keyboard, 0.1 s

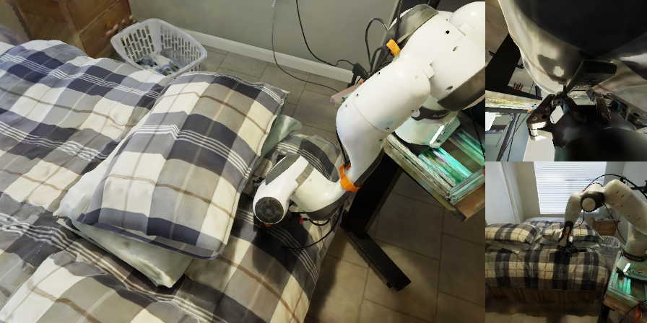R 116 986 670, 15 67 72, -99 11 11, 53. Camera 1028, 0 80 60, 100 0 0

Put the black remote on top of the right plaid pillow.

> x1
